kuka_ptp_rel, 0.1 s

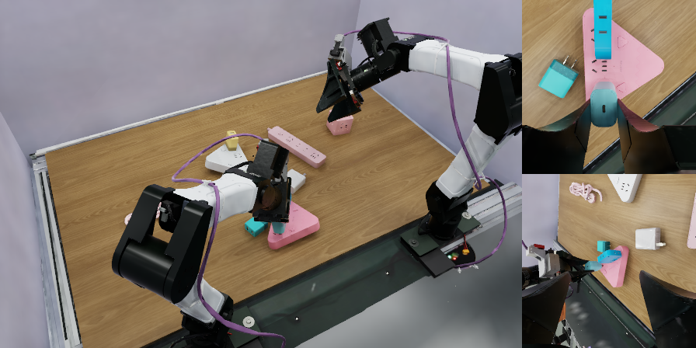R joints 3 80 69 -38 -47 19, 316 -151 230, 37 75 -54, 22 -64 -74, 82. L joints -55 72 40 -18 -1 -17, 175 56 87, 37 -50 -78, -62 -76 19, 27. Camera -342 371 837, 62 -33 -71, -46 -89 1

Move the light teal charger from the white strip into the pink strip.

L: PTP_REL {A1 0.01, A2 0.30, A3 0.07, A4 -0.13, A5 0.09, A6 0.18}
L: GRIP(14.8)
